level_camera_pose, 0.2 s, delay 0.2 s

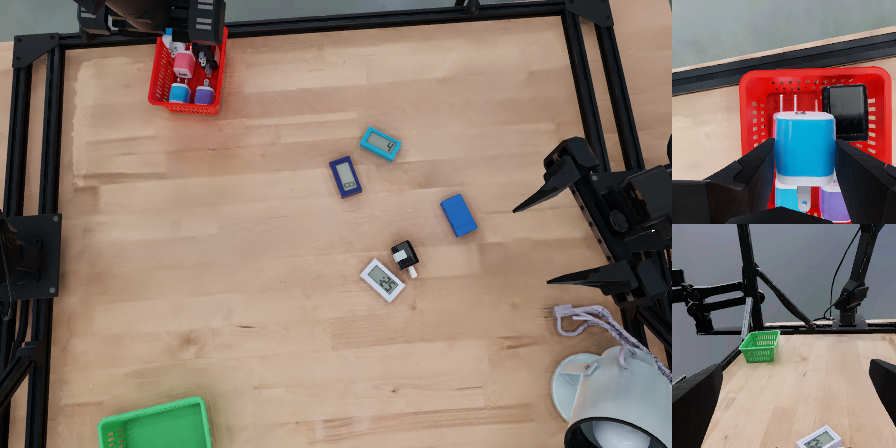R 220 502 88, -94 -2 -33, -33 8 94, 80. L -242 618 422, 2 96 28, 99 1 -10, 30. Camera 722, 0 98 21, 100 0 0
R555626272406498467467508594080 L440654355502596528599501490030

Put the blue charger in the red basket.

L437654356501596528600500494000
